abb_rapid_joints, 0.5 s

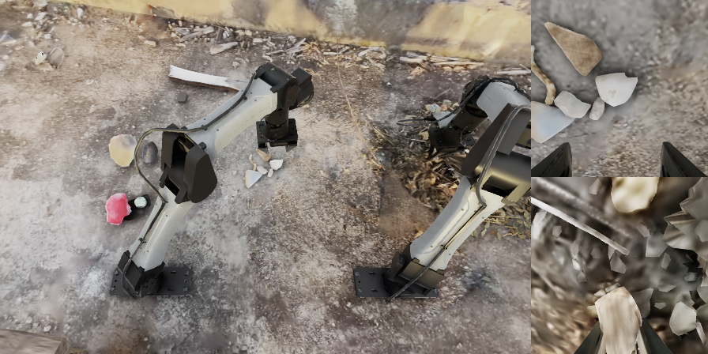R joints -26 122 96 -65 1 -31, 358 -493 46, -3 -1 -100, 8 -100 1, 20. L joints -43 140 139 -88 1 -48, 344 -15 100, 1 -2 -100, 8 -100 2, 55. Camera -70 0 733, 46 2 -89, 1 -100 -2
T_ROB_R: MoveAbsJ [-26.4,122.0,95.9,-65.0,1.3,-31.1], vmax, fine, tool0;
T_ROB_R: g_MoveTo 19.8;
T_ROB_L: MoveAbsJ [-43.1,140.3,139.3,-88.1,0.7,-47.8], vmax, fine, tool0;
T_ROB_L: g_MoveTo 54.5;

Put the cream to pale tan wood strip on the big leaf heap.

T_ROB_R: MoveAbsJ [-26.4,122.0,96.1,-64.9,0.8,-31.1], vmax, fine, tool0;
T_ROB_R: g_MoveTo 12.4;
T_ROB_L: MoveAbsJ [-43.0,140.2,139.3,-87.8,0.3,-47.8], vmax, fine, tool0;
T_ROB_L: g_MoveTo 53.7;
